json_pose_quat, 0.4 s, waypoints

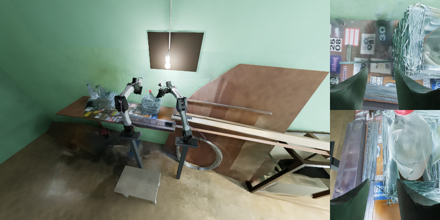R 410 76 278, -3 94 -33, 96 -6 -26, 41. L 419 311 291, 77 7 -64, 0 -99 -11, 41. Camera -632 -168 934, 77 11 -63, 14 -99 0
{"right": {"position": [0.410, 0.076, 0.278], "rotation": [0.466, -0.643, -0.502, -0.342], "gripper": 0.041}, "left": {"position": [0.419, 0.311, 0.291], "rotation": [0.051, -0.905, 0.024, -0.422], "gripper": 0.041}}

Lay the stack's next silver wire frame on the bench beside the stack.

{"right": {"rotation": [0.466, -0.643, -0.502, -0.343], "gripper": 0.042}, "left": {"position": [0.440, 0.267, 0.286], "rotation": [0.063, -0.893, 0.090, -0.436], "gripper": 0.042}}
